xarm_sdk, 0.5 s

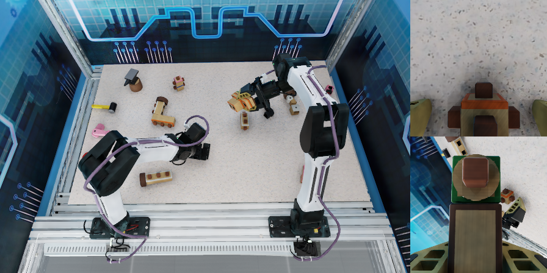R 397 -121 192, -6 86 -50, -45 -47 -76, 31. L 304 63 15, 49 -10 -87, -19 -98 1, 91. Camera -165 -2 933, 49 1 -87, -1 -100 -2
right.set_servo_cartesian([397.4, -121.1, 191.6, -123.4, 24.4, -11.1])
right.set_gripper_position(285)
left.set_servo_cartesian([304.4, 62.8, 14.8, 179.5, -30.1, -10.8])
left.set_gripper_position(830)

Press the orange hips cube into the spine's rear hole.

right.set_servo_cartesian([397.4, -121.3, 191.4, -123.4, 24.5, -11.1])
right.set_gripper_position(161)
left.set_servo_cartesian([303.5, 62.1, 13.8, 179.1, -29.8, -10.8])
left.set_gripper_position(797)
